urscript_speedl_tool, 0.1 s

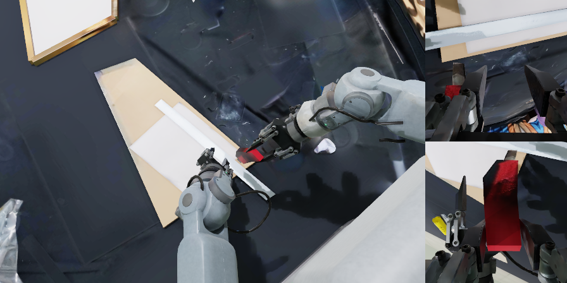R 101 938 303, -64 74 -20, 68 43 -59, 34. L 16 1016 328, 11 78 61, -74 -34 57, 40. Camera 1126, 0 94 34, 100 0 0

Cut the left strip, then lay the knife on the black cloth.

speedl(in_tool([-0.008, -0.002, -0.002, 0.00, 0.00, 0.00]), a=5) # right
rq_move(219) # right
speedl(in_tool([-0.102, -0.131, -0.176, 0.08, -0.09, 0.15]), a=5) # left
rq_move(107) # left
